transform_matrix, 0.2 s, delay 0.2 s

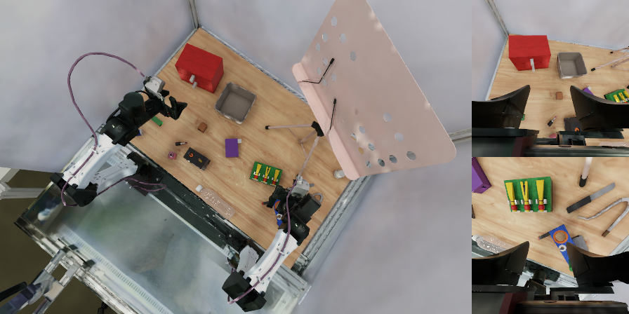R 260 -289 135, 38 29 -88, 32 -93 -17, 83. L 324 291 260, 93 -4 -35, 1 -99 15, 90. Camera 170 -107 1087, 13 8 -99, 60 -80 1
right matrix: 0.866 0.324 0.380 0.260 0.221 -0.931 0.290 -0.289 0.448 -0.167 -0.878 0.135; gripper: 0.083
left matrix: 0.356 0.015 0.934 0.324 0.142 -0.989 -0.039 0.291 0.924 0.147 -0.354 0.260; gripper: 0.090

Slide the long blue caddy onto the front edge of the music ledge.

right matrix: 0.793 0.588 0.157 0.253 0.569 -0.808 0.154 -0.305 0.217 -0.033 -0.976 0.119; gripper: 0.081
left matrix: 0.356 0.015 0.935 0.324 0.142 -0.989 -0.039 0.291 0.924 0.147 -0.354 0.261
